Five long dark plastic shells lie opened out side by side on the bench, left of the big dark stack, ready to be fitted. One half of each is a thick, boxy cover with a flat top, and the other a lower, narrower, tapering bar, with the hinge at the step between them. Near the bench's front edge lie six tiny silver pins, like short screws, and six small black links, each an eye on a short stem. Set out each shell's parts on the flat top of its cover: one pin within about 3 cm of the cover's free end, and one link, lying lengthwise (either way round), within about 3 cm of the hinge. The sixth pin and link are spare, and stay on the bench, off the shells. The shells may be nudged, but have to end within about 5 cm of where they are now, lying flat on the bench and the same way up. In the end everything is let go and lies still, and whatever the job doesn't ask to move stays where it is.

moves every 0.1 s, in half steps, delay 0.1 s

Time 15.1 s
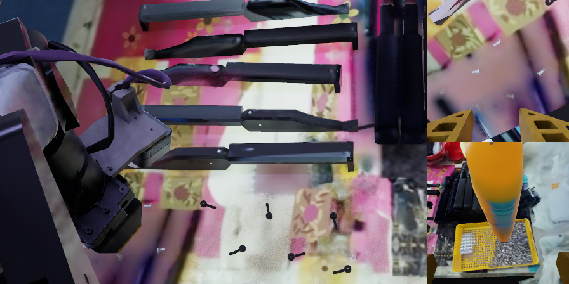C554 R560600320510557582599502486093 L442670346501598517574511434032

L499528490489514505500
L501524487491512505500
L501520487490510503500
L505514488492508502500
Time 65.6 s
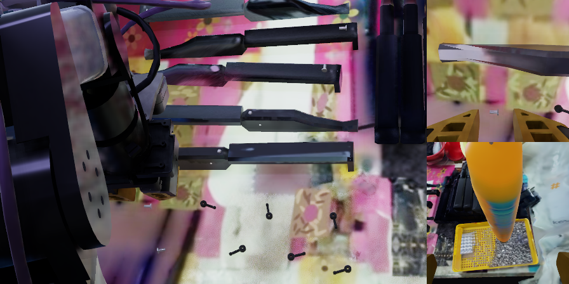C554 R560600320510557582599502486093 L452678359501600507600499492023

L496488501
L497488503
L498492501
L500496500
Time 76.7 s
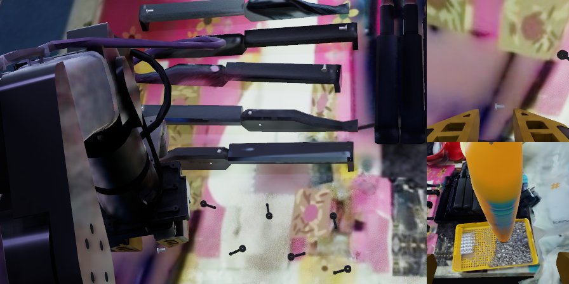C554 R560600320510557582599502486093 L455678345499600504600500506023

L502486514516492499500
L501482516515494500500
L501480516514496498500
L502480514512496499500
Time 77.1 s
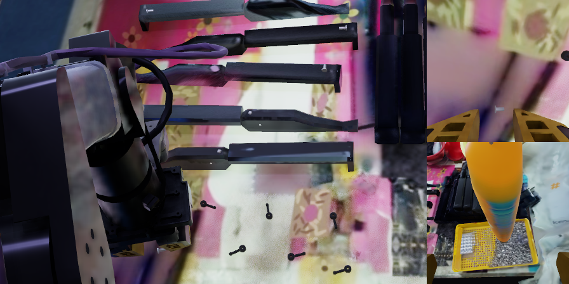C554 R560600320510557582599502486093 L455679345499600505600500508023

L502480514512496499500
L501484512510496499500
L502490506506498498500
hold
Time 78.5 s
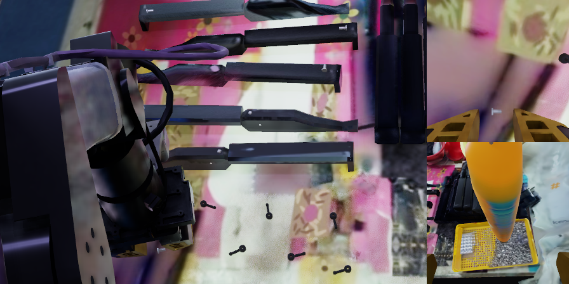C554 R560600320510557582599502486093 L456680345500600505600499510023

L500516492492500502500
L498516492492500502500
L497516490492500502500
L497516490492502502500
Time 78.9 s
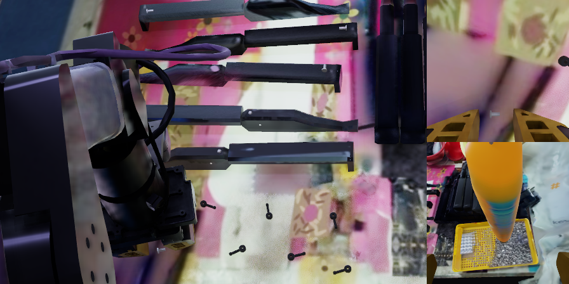C554 R560600320510557582599502486093 L456680345500600505599499510023

L498514492492502502500
L498508494
L499504496496502501495
L499504498496500501495
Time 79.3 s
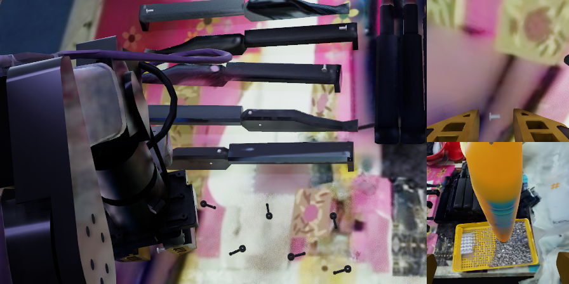C554 R560600320510557582599502486093 L456681345500600504600500510022

L499504498496500501494
L499504498498500501494
L499504496498500501494
L497504497496500501494
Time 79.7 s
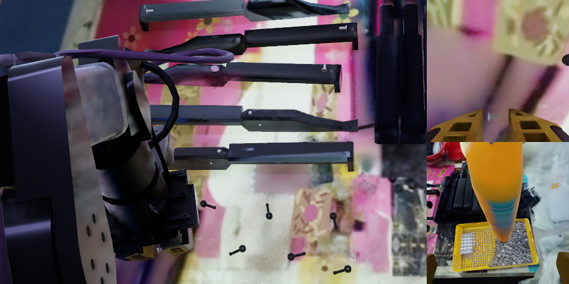C554 R560600320510557582599502486093 L456681345500600504600500509013

L497504497496500501495
L497504497498500501495
L497504497498500501495
L497504497498500501495
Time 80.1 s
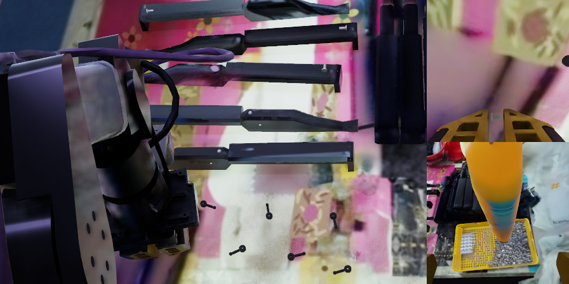C554 R560600320510557582599502486093 L456681345500600503600500509007

L497504497498500501495
L497504497498500501495
L498478494498500501507
L499452496
L523440506498504501500
L546428522500506500500
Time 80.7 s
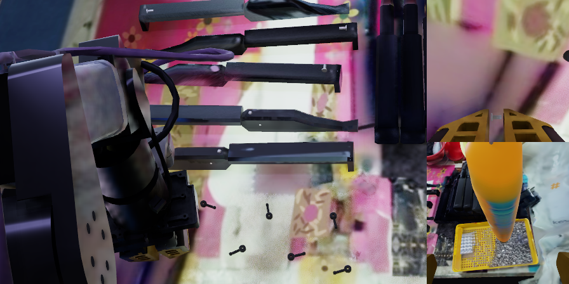C554 R560600320510557582599502486093 L457680344500600500600500509007

L549434526504506501500
L557444525504504501500
L562454522502502499500
L575454529502502499500
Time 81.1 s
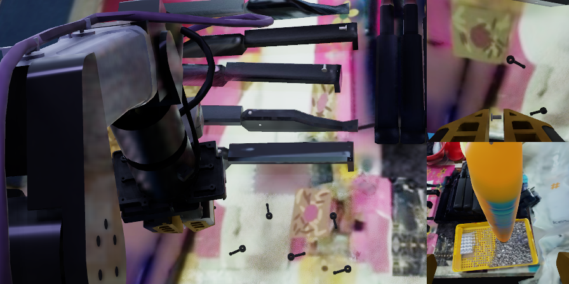C554 R560600320510557582599502486093 L466674348500600502600500502007

L553464524
L552470523500498500500
L559472523498498501500
L573468531500500500500
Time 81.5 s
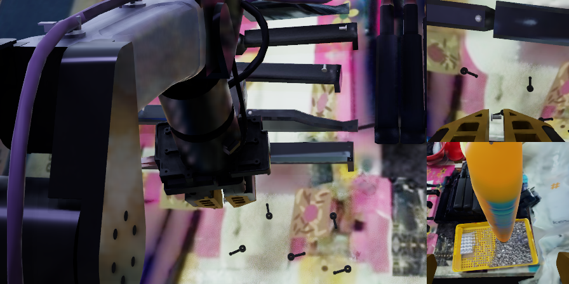C554 R560600320510557582599502486093 L476672353500600501600500499007

L557470525
L552472523502500499500
L552474521500500500500
L560474527
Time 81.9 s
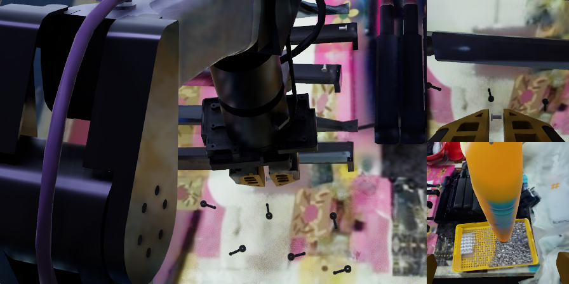C554 R560600320510557582599502486093 L486671357500600502600500496007

L547474518500502500500
L535476515500500500500
L526478511500500500500
L529480513500502500500
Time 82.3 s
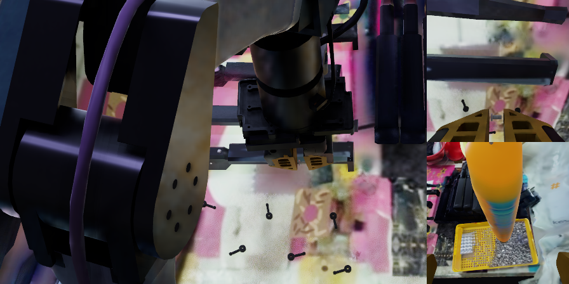C554 R560600320510557582599502486093 L494670360500600502600500494007

L530480512
L524478510
L517480510502502499500
L515482508502504499500
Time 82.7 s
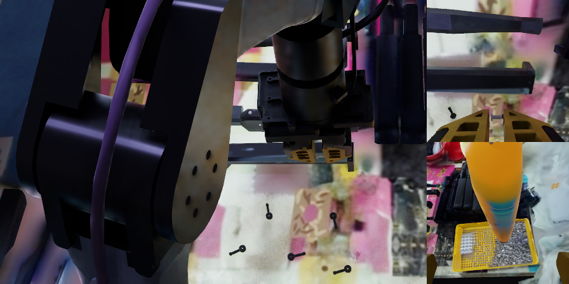C554 R560600320510557582599502486093 L498671361500600502600500491007

L517484510
L520484511502506499500
L515482510
L510480507
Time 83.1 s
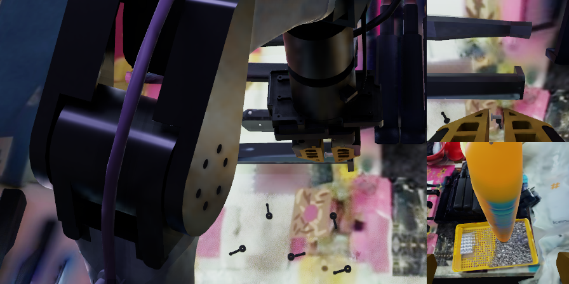C554 R560600320510557582599502486093 L500672362500600501599501490007

L504478507
L504476507
L504476507
L504476507
L504480505
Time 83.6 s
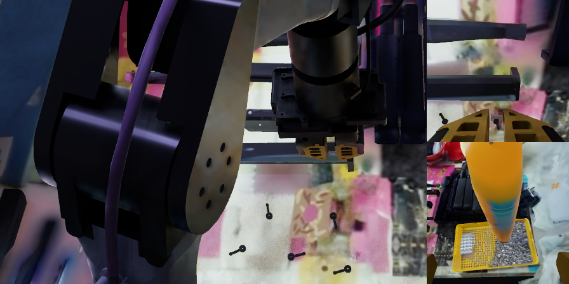C554 R560600320510557582599502486093 L501671363500600501599500489007

L500488500
L499492496
L499492498
L500492500
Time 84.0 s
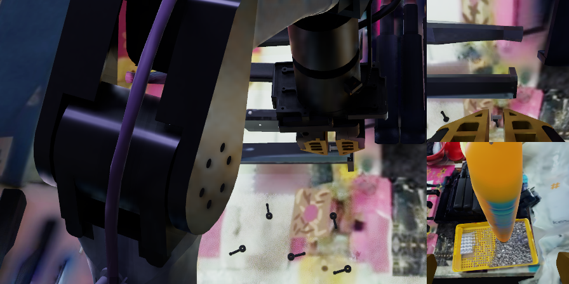C554 R560600320510557582599502486093 L501670363500600501599500489007

L501492502
L501492504
L501494504
L501494504
L501494504
L501494504
L501494504
L501494504
L501496502
L501496502
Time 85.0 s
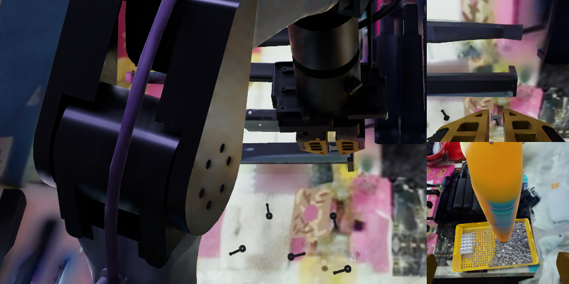C554 R560600320510557582599502486093 L501670363500600501599500489007

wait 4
L502514508
L504528513
L504534513
L504538513
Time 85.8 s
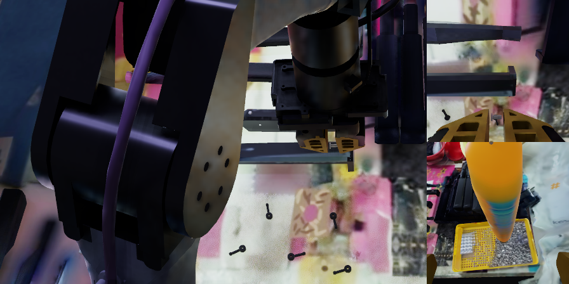C554 R560600320510557582599502486093 L501669363500600503599500489007

L503538510
L499538504
L499538502495500504500
L498538501493500504500
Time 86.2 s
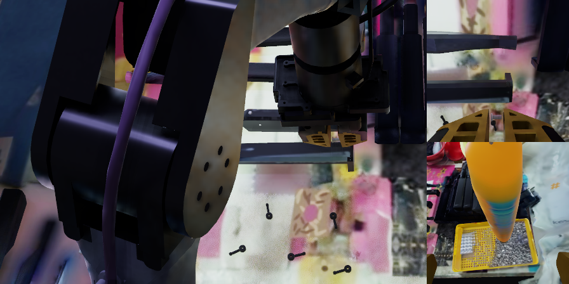C554 R560600320510557582599502486093 L502669365501600505599499488007

L498538499493500504500
L498538499492500502500
L498530501
L498516501
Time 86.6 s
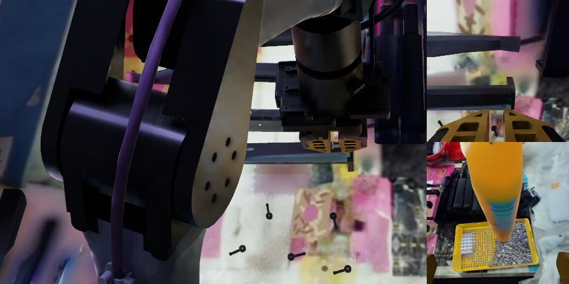C554 R560600320510557582599502486093 L501673364500600502599500488007

L498508499500500500514
L499504498500500500513
L499504496498500501508
L496504495
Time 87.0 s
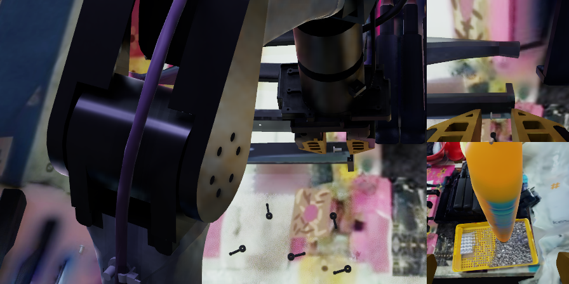C554 R560600320510557582599502486093 L502674365500600503599500488019

L496504493
L498504492
L498476492
L498448492
L494436473499490498511
L493426454503480497511
L492452442507476494506
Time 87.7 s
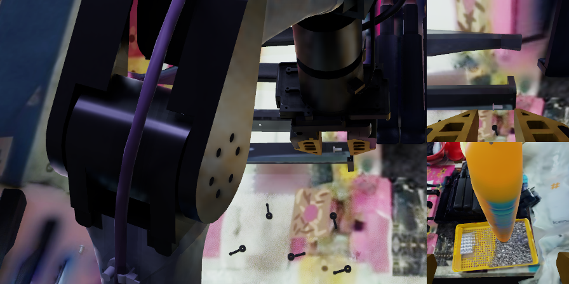C554 R560600320510557582599502486093 L501672364499600501599501489027

L493480438507476494500
L498508449505478495500
L506514469509480493500
L511506488512482490500
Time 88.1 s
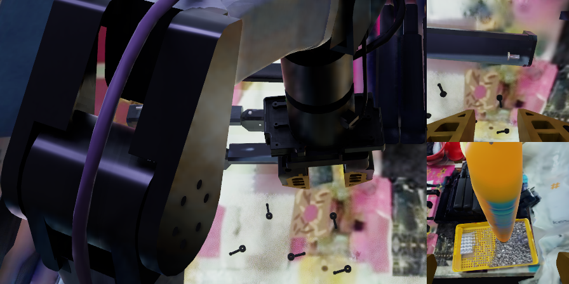C554 R560600320510557582599502486093 L498672353498600499600502498029

L515494500516482489500
L515490508516484489500
L514490506516484489500
L514492504514486490500
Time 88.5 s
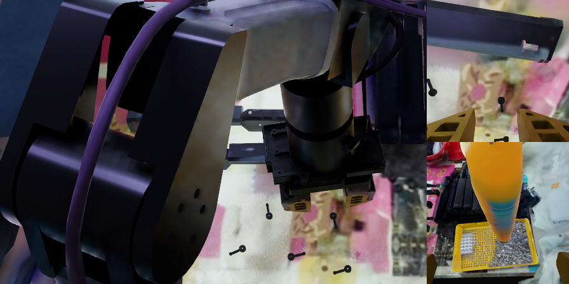C554 R560600320510557582599502486093 L498676351499600501600501505029

L513492502514486490500
L514490506514486490500
L514486506512488490500
L515480510512490490500
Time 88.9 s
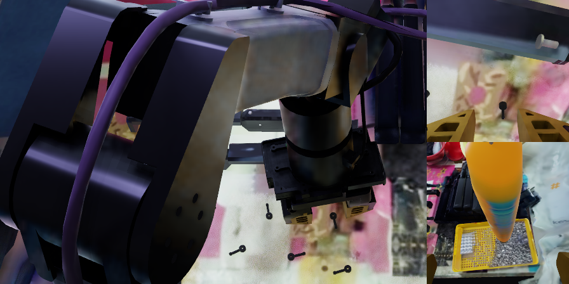C554 R560600320510557582599502486093 L498679350499600502600501509029

L515476510510492491500
L515476508510494491500
L512476507508496491500
L512476505509496493500
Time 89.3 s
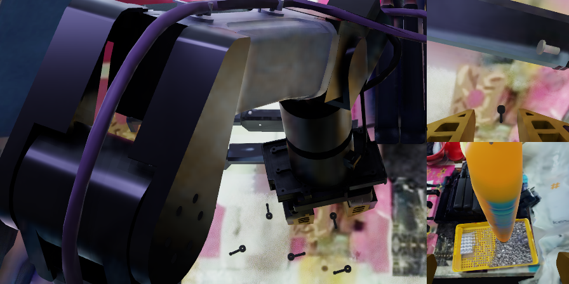C554 R560600320510557582599502486093 L498679350500600504599500511029

L512478505507498494500
L507488502505498496500
L502496501
hold
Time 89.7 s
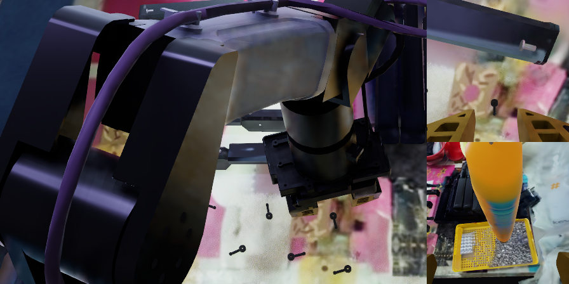C554 R560600320510557582599502486093 L499676351502600507599497512029

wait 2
L502516491494500502500
L502532485491498505500
L499538484490498507500
L496542485488498508500
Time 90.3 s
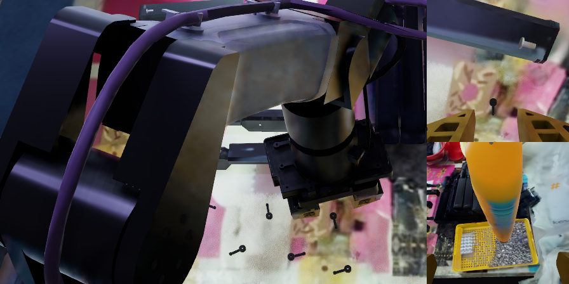C554 R560600320510557582599502486093 L500677351502600507599497513029

L494536487488498508500
L493530491491498507500
L494524493493500506500
L494522493493500504500
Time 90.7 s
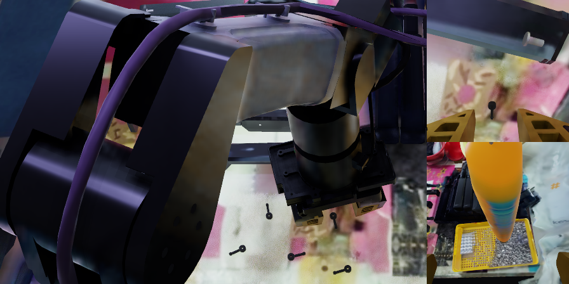C554 R560600320510557582599502486093 L500679350501600506599498514029

L493522491491500505500
L493522491491500505500
L493518491493500504500
L496510495
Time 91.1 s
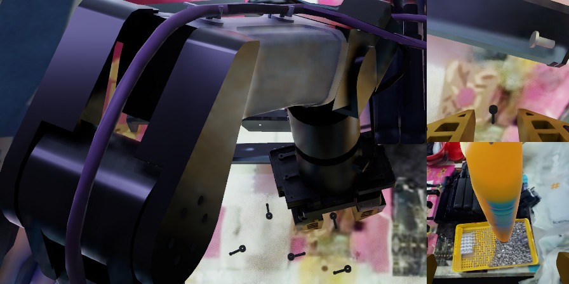C554 R560600320510557582599502486093 L500681349500600503599500514029

L497504497499500502477
L497504497499500502477
L497504497499500502489
L497504497
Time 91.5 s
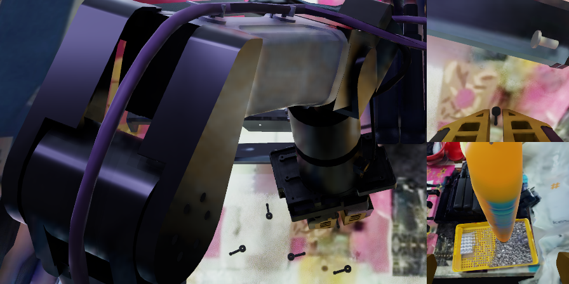C554 R560600320510557582599502486093 L500681349500600503599500514006

L497504497
L497504497
L497478497
L497452497
L490430517499516504500
L485408542503532503500
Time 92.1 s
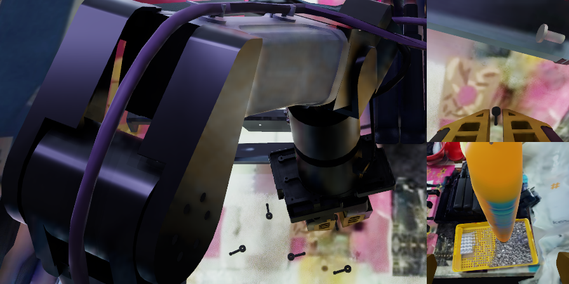C554 R560600320510557582599502486093 L499680348498600500599502513006

L480410574509540502500
L465428583509544504500
L454448578506542507500
L453464576503544510500
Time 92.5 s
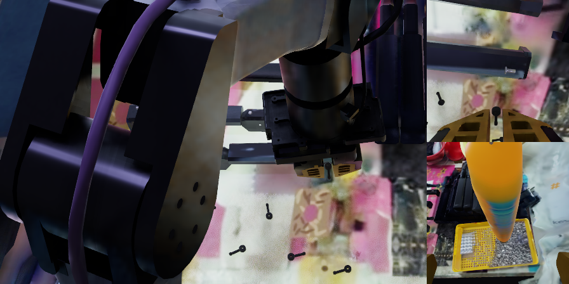C554 R560600320510557582599502486093 L497670360500600505600500497006

L457468581503546510500
L460466580507544509500
L460468584507546509500
L458468585507548509500
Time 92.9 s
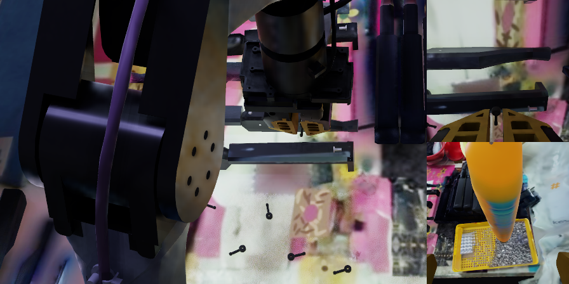C554 R560600320510557582599502486093 L492669371498600506598503478006

L461470576506542507500
L459474576506544507500
L457474577506548507500
L465474568506542507500
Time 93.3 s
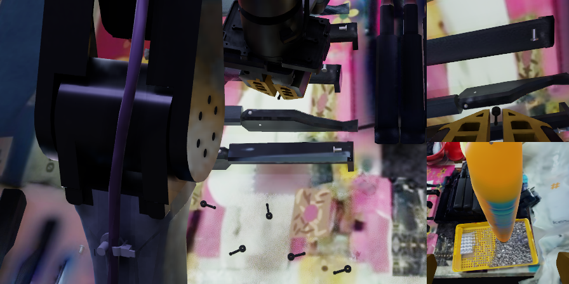C554 R560600320510557582599502486093 L487668383498600508591505460006

L464476571508544506500
L463476573507550509500
L459478582509556508500
L455480583509558508500
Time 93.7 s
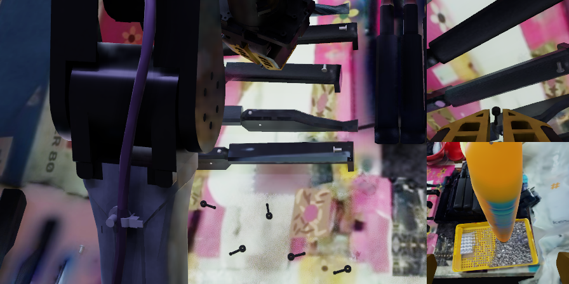C554 R560600320510557582599502486093 L483669395499599512581508442006

L457480575509558508500
L460480570509560508500
L466480564509560508500
L467482559507562509500
